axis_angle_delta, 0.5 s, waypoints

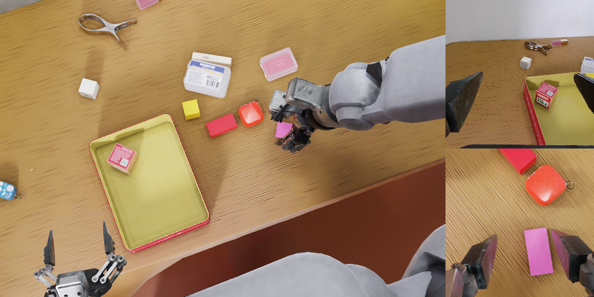R 373 -204 68, 18 29 -94, 84 -54 0, 58. L 295 208 223, 95 -17 -26, -17 -99 1, 88. Camera 98 20 1299, 22 -8 -97, -34 -94 0

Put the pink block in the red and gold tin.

right position: -0.4 -3.8 -2.1; rotation: -0.12 -0.03 0.99 2.9; gripper: 5.8
